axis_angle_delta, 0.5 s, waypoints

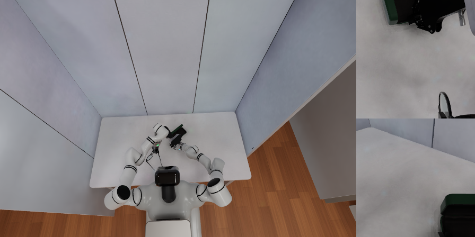R 466 -15 20, 53 44 -72, 64 -77 0, 5. L 346 114 151, -5 23 -97, -91 -42 -5, 3. Camera -114 -33 1474, 48 -3 -88, -6 -100 0

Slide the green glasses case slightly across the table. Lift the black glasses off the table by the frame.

right position: 0.1 -0.1 0.1; rotation: 0.05 -0.04 -1.00 0.4; gripper: 0.0
left position: -0.6 -1.0 0.8; rotation: 0.00 -0.01 1.00 37.0; gripper: 0.0
